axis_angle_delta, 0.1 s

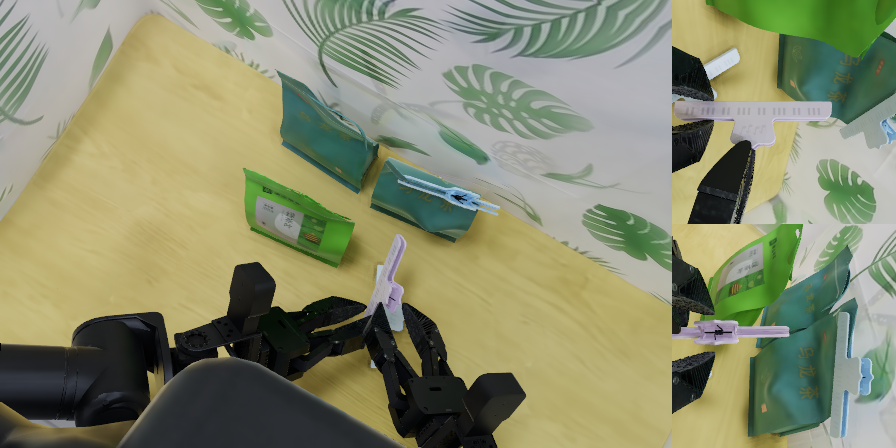R 230 -14 144, 56 65 -51, 46 -76 -46, 36. L 207 12 103, 65 -54 -53, -23 -81 54, 19. Camera 163 31 987, 15 9 -98, 52 -85 0

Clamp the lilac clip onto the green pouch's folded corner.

right position: 0.4 0.3 0.1; rotation: -0.06 -0.99 -0.11 0.4; gripper: 1.7
left position: 0.0 0.0 0.0; rotation: 0.99 0.05 0.12 0.1; gripper: 0.0
